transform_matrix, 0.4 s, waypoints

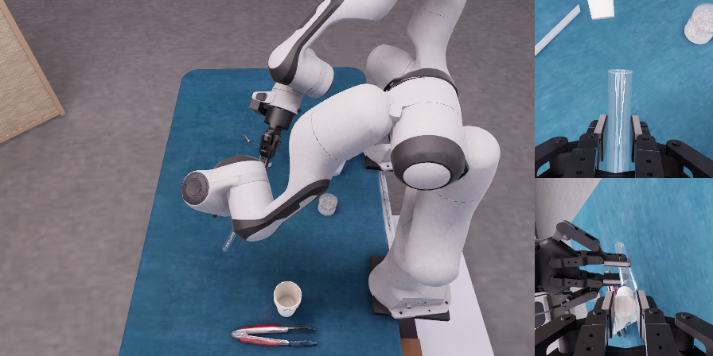R 391 12 226, 26 78 -58, -19 -54 -82, 18. L 427 116 165, -25 -43 -87, -88 48 1, 19. Camera 314 730 1182, 5 -57 -82, -100 -9 0
right matrix: 0.948 -0.189 0.256 0.391 -0.318 -0.543 0.777 0.012 -0.007 -0.818 -0.575 0.226; gripper: 0.018
left matrix: -0.415 -0.875 -0.247 0.427 -0.762 0.483 -0.431 0.116 0.497 0.009 -0.868 0.165; gripper: 0.019

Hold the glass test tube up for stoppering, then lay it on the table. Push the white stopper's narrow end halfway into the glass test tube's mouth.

right matrix: 0.948 -0.184 0.258 0.405 -0.317 -0.542 0.778 0.026 -0.003 -0.820 -0.572 0.214; gripper: 0.000
left matrix: -0.257 -0.949 -0.184 0.433 -0.779 0.316 -0.542 0.113 0.573 0.004 -0.820 0.162; gripper: 0.000
